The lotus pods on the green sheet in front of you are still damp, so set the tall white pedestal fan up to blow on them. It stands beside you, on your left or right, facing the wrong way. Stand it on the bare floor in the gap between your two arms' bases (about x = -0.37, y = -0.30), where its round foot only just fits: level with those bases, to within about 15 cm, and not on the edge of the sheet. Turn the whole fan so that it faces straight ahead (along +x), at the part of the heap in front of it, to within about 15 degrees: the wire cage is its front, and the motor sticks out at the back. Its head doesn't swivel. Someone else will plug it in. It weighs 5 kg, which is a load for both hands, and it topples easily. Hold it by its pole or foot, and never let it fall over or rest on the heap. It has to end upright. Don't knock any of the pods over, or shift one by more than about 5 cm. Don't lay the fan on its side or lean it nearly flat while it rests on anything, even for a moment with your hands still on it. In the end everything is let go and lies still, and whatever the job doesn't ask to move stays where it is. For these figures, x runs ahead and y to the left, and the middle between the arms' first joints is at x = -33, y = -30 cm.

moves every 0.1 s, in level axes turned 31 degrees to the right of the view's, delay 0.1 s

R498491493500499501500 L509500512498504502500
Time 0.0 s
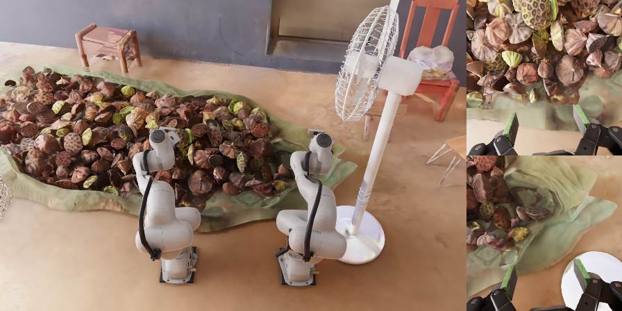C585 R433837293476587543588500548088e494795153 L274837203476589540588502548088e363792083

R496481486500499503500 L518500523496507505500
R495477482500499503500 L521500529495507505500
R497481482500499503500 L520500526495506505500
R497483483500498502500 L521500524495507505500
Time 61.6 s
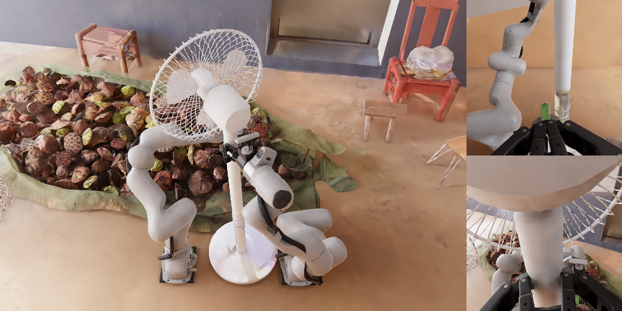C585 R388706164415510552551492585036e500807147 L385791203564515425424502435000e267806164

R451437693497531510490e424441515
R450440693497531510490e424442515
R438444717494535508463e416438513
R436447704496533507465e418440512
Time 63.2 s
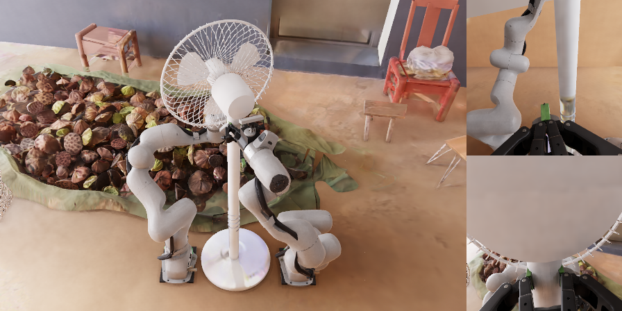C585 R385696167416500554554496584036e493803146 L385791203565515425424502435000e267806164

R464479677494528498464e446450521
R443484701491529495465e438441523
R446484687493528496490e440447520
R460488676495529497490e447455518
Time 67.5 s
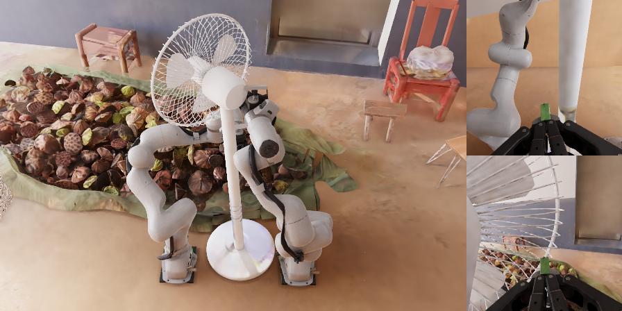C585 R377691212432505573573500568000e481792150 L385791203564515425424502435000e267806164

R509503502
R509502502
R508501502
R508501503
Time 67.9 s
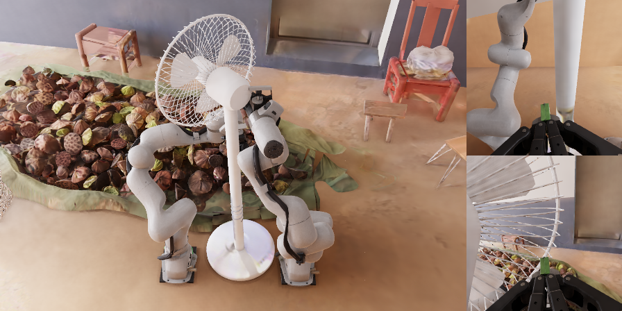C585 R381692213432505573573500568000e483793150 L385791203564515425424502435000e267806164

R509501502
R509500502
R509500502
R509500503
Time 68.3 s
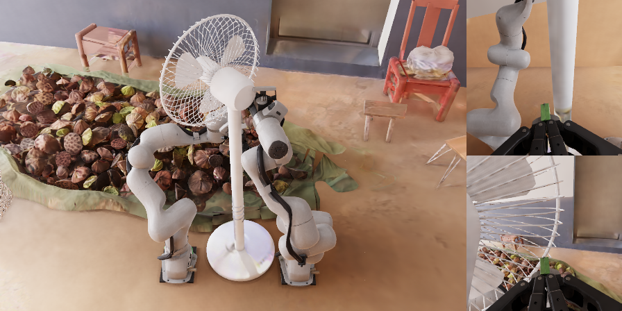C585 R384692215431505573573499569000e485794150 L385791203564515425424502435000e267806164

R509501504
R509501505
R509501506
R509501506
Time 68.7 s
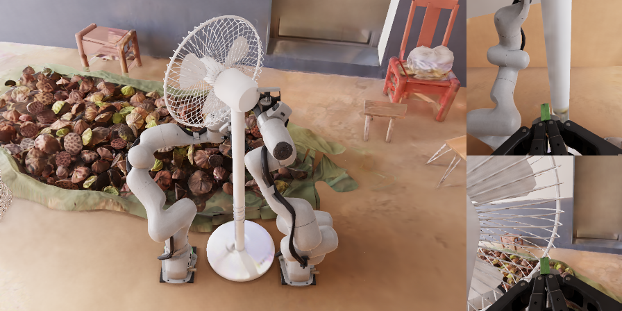C585 R388693217431505573573499569000e487795150 L385791203564515425424502435000e267806164

R510502506
R511502506
R515501508
R518499508
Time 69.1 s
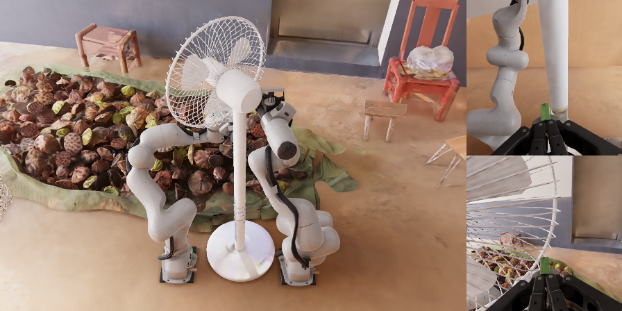C585 R391693219431505573573499569000e489796150 L385791203564515425424502435000e267806164

R523507509
R527513509
R528523506
R525528504
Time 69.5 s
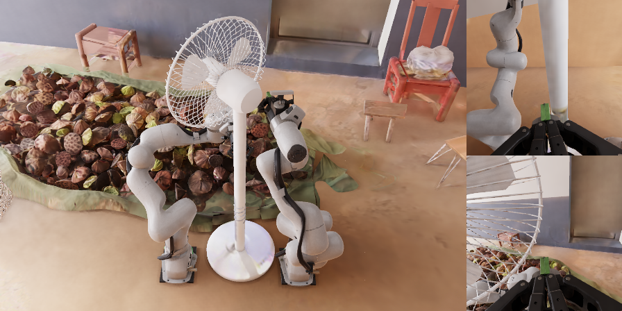C585 R400699222431505573573499569000e495801148 L385791203564515425424502435000e267806164

R519526503
R518525499
R517527496
R518530495
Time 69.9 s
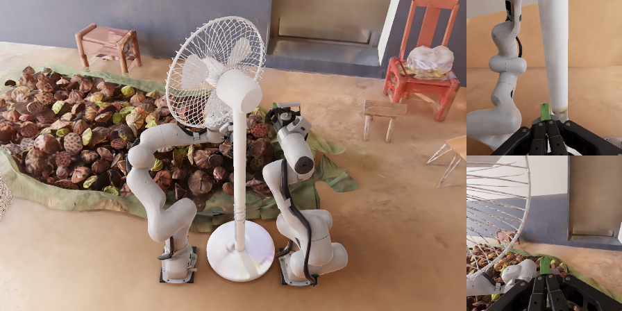C585 R407710222432505573573499569000e501811145 L385791203564515425424502435000e267806164

R513519497
R509513496
R507511494
R509515492
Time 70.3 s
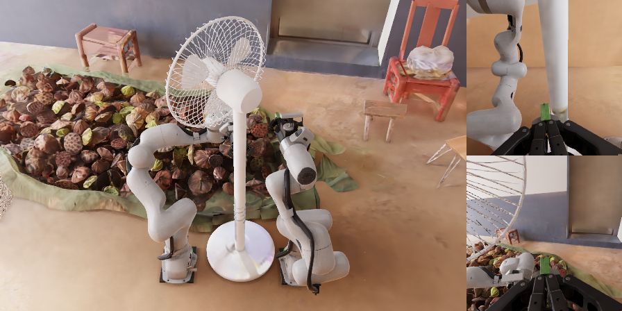C585 R410718220432505573573498569000e505819143 L385791203564515425424502435000e267806164

R508513491
R505509495
R504506496e510507504
R505506496e510507505
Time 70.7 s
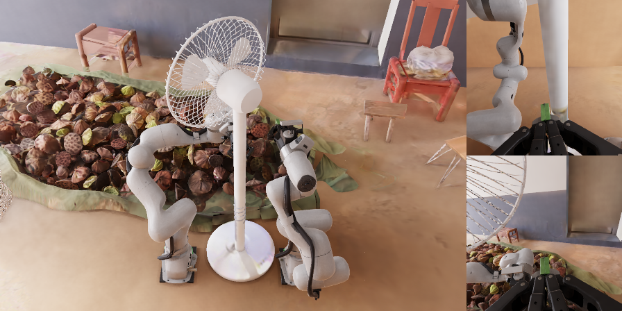C585 R412722217432505573573499568000e507825143 L385791203564515425424502435000e267806164

R505506496
R505506497
R505505497
R504503498
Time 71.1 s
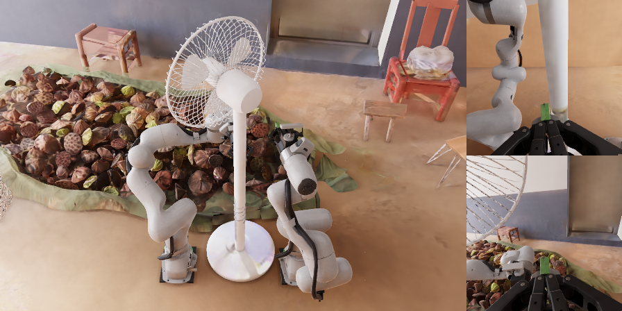C585 R413725216431505572572498569000e510827144 L385791203564515425424502435000e267806164

R504501499e506503504
R503499501e506500504
R502499500
hold
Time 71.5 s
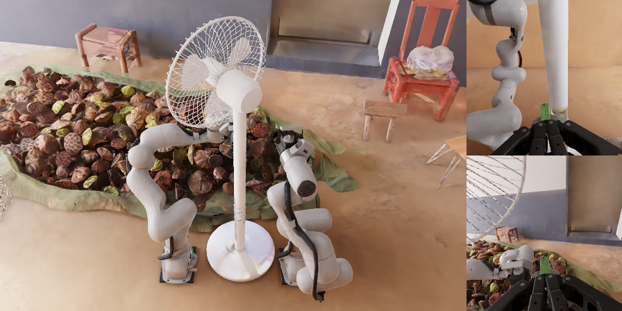C585 R413725215431505572572498569000e510828144 L385791203564515425424502435000e267806164

R502499501
R502499501
hold
hold
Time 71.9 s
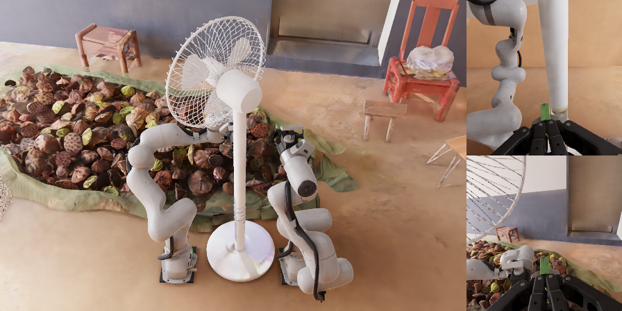C585 R414725216431505573573499569000e511828144 L385791203564515425424502435000e267806164

hold
hold
R507498498498496503540 L498505500499499500540
R513497496496493506540 L496511499499498500540
R512497486495488506540 L494521497499496500540
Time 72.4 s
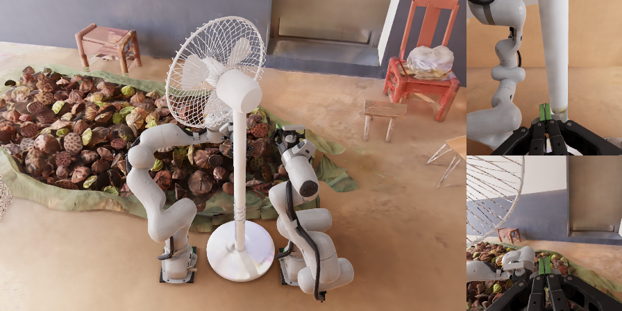C585 R416724215428503570570505572013e513828146 L384793203565514425424501435012e266807162

R504499479495486504540 L492526496499495500540
R498499470495487502540e520500520 L491530495499495499540
R498499466496488500540e517498518 L491531494499495499540
R497500473498492499540 L495523495500496500540
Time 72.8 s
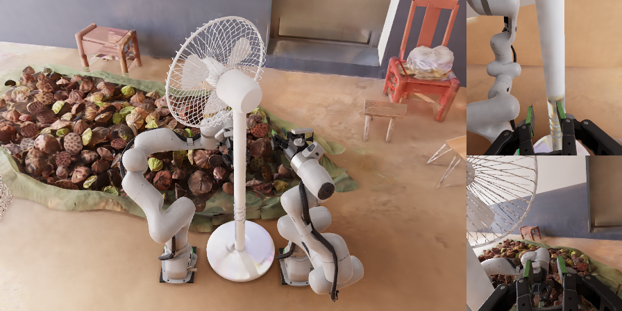C585 R417723204416504555555512583052e521829153 L380804202570513430429500430049e262809155

R498502475499493498536 L495522495500495500539
R498504471499493498527 L493525495500495500530
R499503472499494498517 L494523494499496499520
R498508475499496496507e509498512 L493522493499495499512
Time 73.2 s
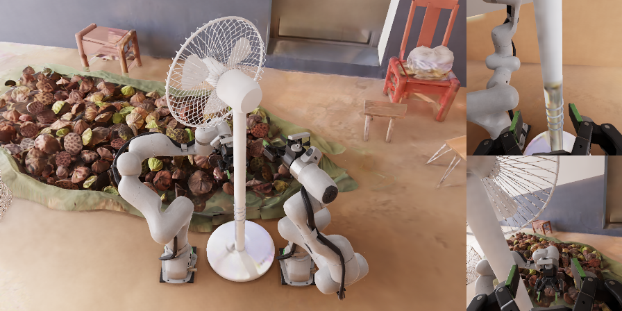C585 R417724193412507546547512588088e525829157 L377814200574511434434499425085e258812148

R492513473499496495500e508496512 L495524494500495500500
R493510475499496496500 L496521494501496500500
R494512479500498495500 L494521492500495499500
R490517478500499493500 L494524493500494499500
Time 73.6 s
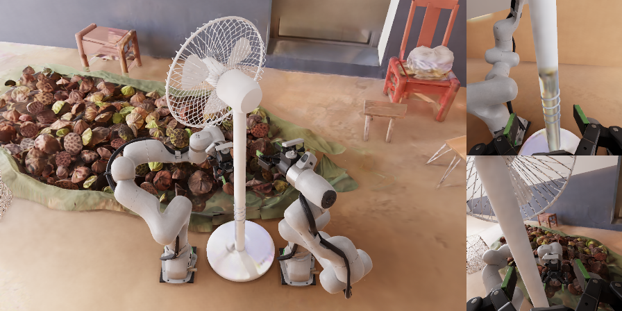C585 R415729184410513542543510590088e527829160 L375822198578511439439499421088e256815139

R490514478500499495500e502495504 L495523493500496499500
R494513482500500495500e503495506 L494521492500496499500
R494516485501500494500 L496519494501496500500
R494516482501501494500 L497521493500495500500
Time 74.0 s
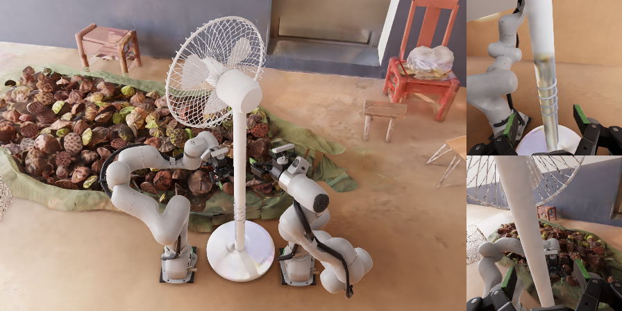C585 R412736175411521542543505590088e527828161 L373831196582510444444499417088e254817131

R496509489501502497500 L496515493500496499500
R499508491501502498500e502497505 L498511495501497499500
R502508492501501498500e506498510 L500510496501498500500
R504508492501501498500 L500510496
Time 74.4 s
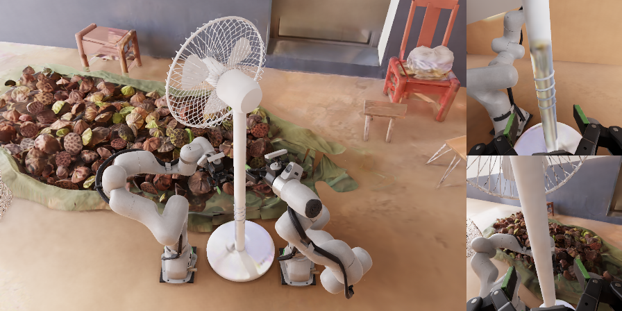C585 R411740171414523545546502589088e527828161 L371836194585509448448499415088e254818125

R503506494 L498508496500498500500
R501504495501502499500e502497505 L498507497500498499500
R501505494e504497507 L499507497501498499500
R503506494501501499500 L500507497
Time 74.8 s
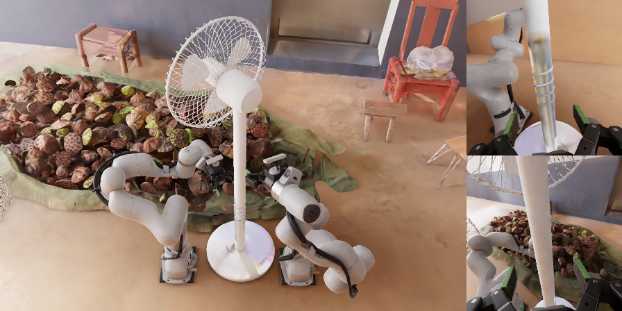C585 R412742169415523547548500588088e529827164 L370839193586509450450499414088e254819122

R502505495 L500506497501498500500
R500503498 L501504498
Re501496503 L501502498
Re502496505
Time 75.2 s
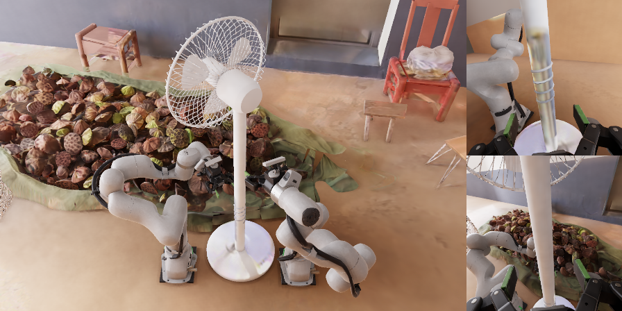C585 R413743168415523547549500587088e530827166 L370841192587509451451499413088e254819120

hold
R499501499
R498501500
hold
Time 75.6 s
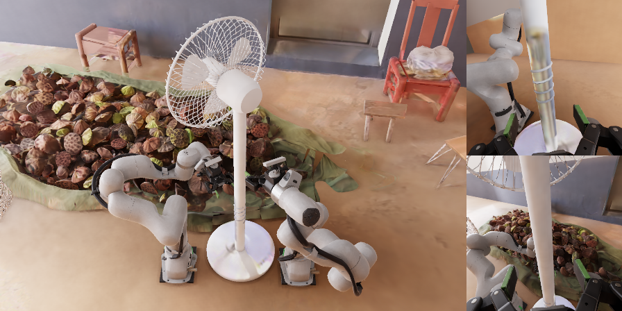C585 R413743168415524547548499588088e531827167 L370841192587509451451500413088e254820120

hold
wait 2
R490503505 L510501494
R480506511 L521502488
R473508515 L528502484
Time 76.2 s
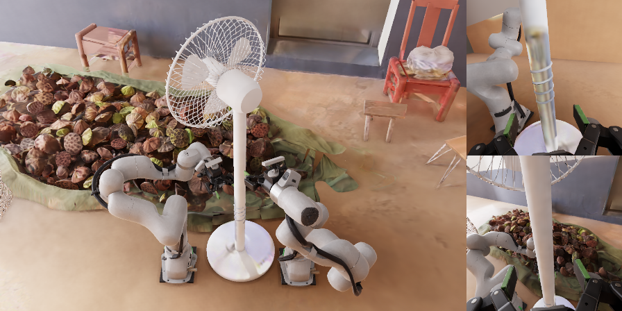C585 R409744170415524547548499588088e531826167 L374842190587509451451500413088e254820120

R474507514e500490506 L526502486
R474507514e500488508 L526502486
R474507514 L527502486
R478506513 L525501487
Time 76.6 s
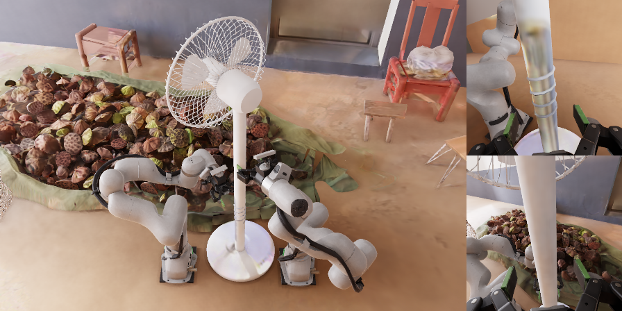C585 R398747176415524546548500588088e530822168 L385843183587509451451500413088e254820121

R489502508 L513500494
R491502506 L509500495
R490503506e500492505 L510500495
R488503507e500491506 L513501493
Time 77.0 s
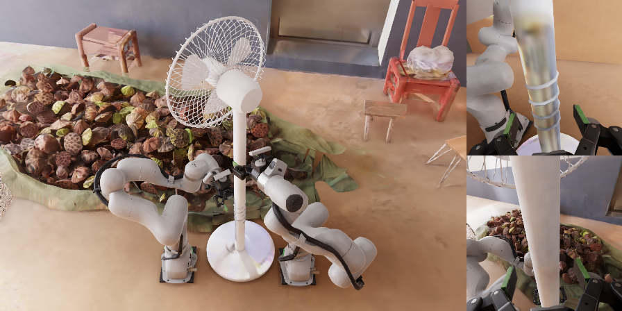C585 R393749179415524547548500588088e530820169 L390843180587509451451500413088e254820123

R491502506 L511500495
R495502504 L507500497
R495501505 L506500497e503493502
R494501505 L506500497e503492502
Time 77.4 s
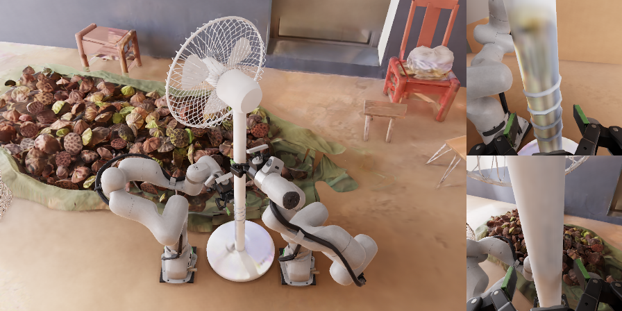C585 R390750180415524546548500588088e529818170 L394843178587509451451500413088e254820125

R493501505 L507501497
R494501505 L507501497
R497500503e500495505 L505501498
R499499502500501500460e501496505 L502500500500500500460
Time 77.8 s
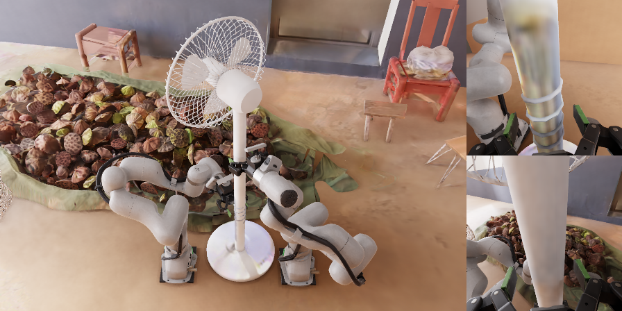C585 R387750182415524547548500588088e529817170 L396844177587509451451500413088e254818126

R500499501500500500460 L500500501500500500460
R501500501500500500460 L499500501500500500460
R501499502501501500460 L499500500500500500460
R501500501501501500460 L499500500500500500460
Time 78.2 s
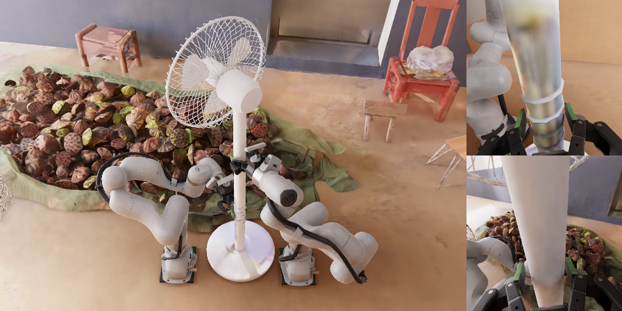C585 R387750182415524547548499588054e529816171 L396844177587509451451500413055e254818126

R501500501500501500460 L500500500500500500460
R501500501500500500460 L500500500500500500460
R499500499500500500461 L500500501500500500461
R499500499500500500461 L500500501500500500461
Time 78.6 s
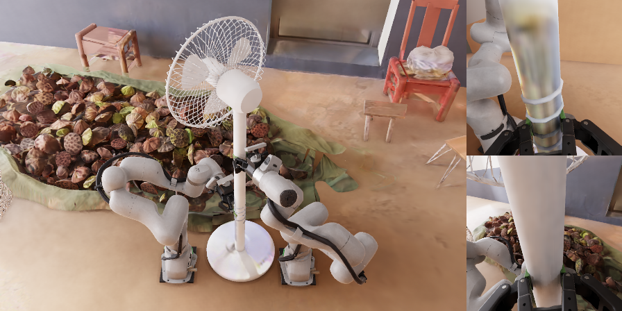C585 R388750182415524548549499587039e529816171 L396844177587509451451500413039e254818126

R499500499500500500461 L500500501500500500461
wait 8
R499499499 L500499501
R500498499 L500498501
R499496499 L500496501
R499494499 L500494501
R499491499 L500491501
R499488499 L500488501
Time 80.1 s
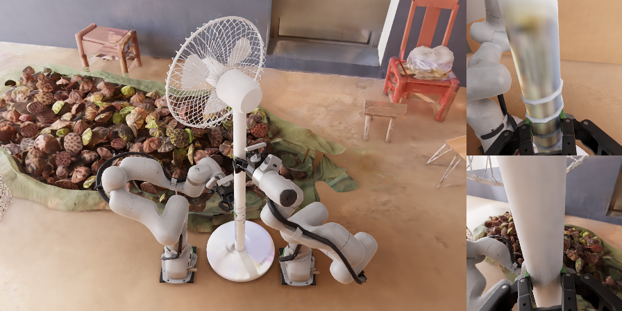C585 R388750182416525547549499587039e529816171 L396844177587510451451500413039e255818126

R499484499 L500485502
R500481499 L501482502e501499498
R501478500 L501479503e501499498
R500500500500500500490 L500500500500500500490
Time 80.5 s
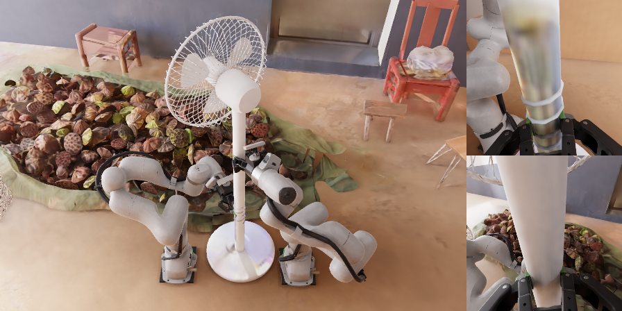C585 R387750182416527547549499587038e528814171 L396843176586512451451500413038e255817125

hold
R500506501 L500505501
R499505501 L500505501
R499505501 L499505501
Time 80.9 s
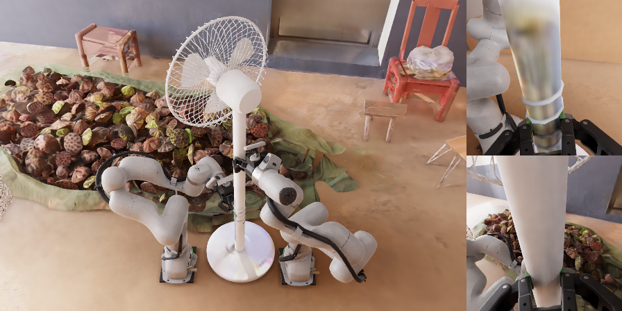C585 R388750182416526547549499587038e528815171 L397843176586511451450499413038e255817125

R498505502 L499505501
R497505502 L499504501
R497505502 L499504501
R497504502 L499504501
R497503502 L499503501
R497502502 L499503501
R497501502 L499502501
R497499502 L499501501
R498498501 L499500501
R498497501 L499499501e502496497
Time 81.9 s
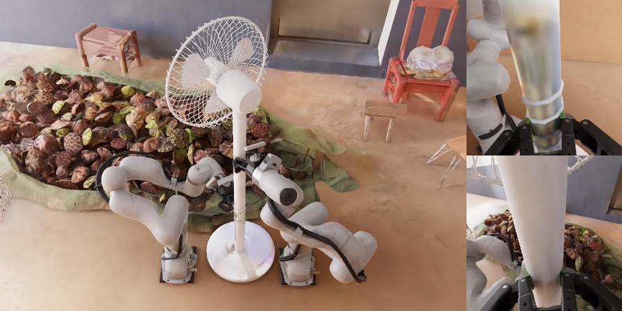C585 R388750182416526547549499587038e528815171 L396843176586511451450499413038e255816125

R498496501 Le502496497
R498495501 L499498501
R499494501 L499497501
R499493501 L499496501
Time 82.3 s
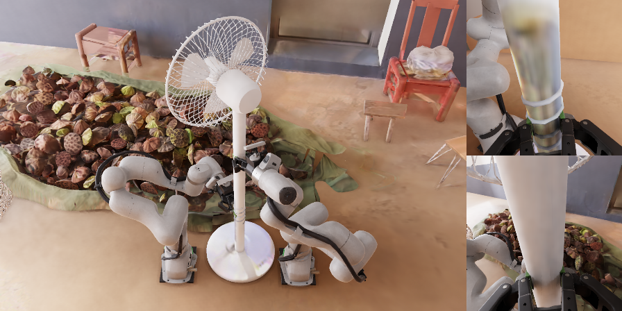C585 R388750182416527547549499587038e528814171 L396843176586512451450500413038e255815125

R499492501 L499495501
R499491501 L499494501
R499490501 L500493501
R500489501 L500492501e502497498
